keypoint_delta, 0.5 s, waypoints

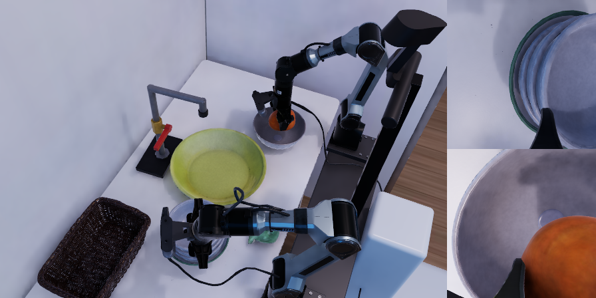R 194 1089 1014, 4 100 0, -19 1 98, 77. L -70 979 510, -22 92 32, -9 -35 93, 50. Camera 1186, 0 78 63, 100 0 0

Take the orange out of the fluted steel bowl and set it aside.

R499473500491500525501499476 L500500500500502496500498504
